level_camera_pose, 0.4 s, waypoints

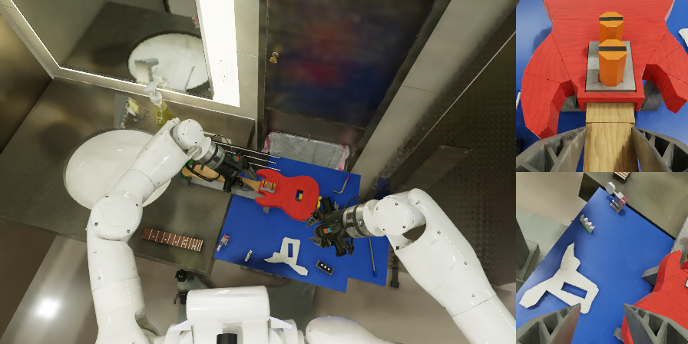R 154 862 249, -51 85 10, -27 -28 92, 28. L -6 1010 455, 68 71 -20, -28 0 -96, 35. Camera 1083, 1 90 44, 100 -1 0
R538716312449585510473472592028 L499753364568571480472500404035

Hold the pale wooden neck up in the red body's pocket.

R539716312449585510473473592029 L499752364568570481473500404000
